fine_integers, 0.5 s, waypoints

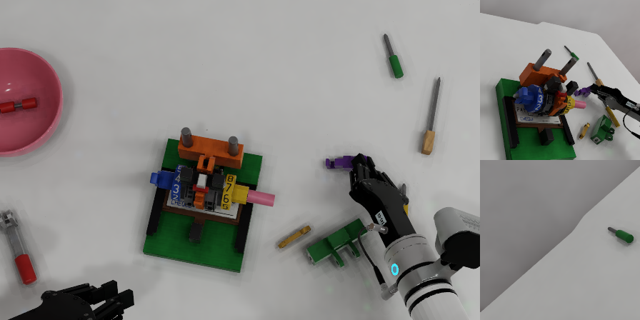R 396 -179 36, 90 19 -39, -12 -75 -65, 11. L 232 132 173, 37 -76 -53, -48 -64 60, 25. Camera 102 9 1035, 30 -3 -95, -9 -100 0
39591,-17863,3584,-21626,6392,-13218,1120,23228,13239,17299,21844,-3766,7134,2459

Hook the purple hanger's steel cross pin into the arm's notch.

37193,-16329,7205,-21828,5729,-12949,0,23235,13234,17302,21845,-3779,7128,2447
